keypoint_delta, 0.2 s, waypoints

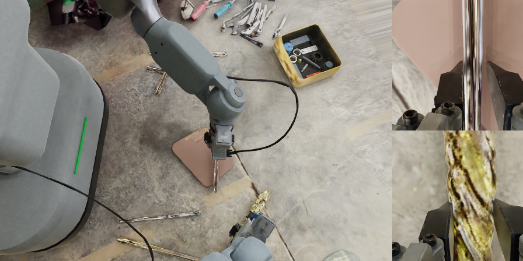R 149 946 -22, 12 98 18, 82 0 -57, 27. L 69 948 227, -2 98 -21, -100 -1 6, 16. Camera 979, 0 95 31, 100 0 0

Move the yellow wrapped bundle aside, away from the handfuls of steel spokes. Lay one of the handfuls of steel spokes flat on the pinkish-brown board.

R502508497522500484478500515 L502506499518500498486499500
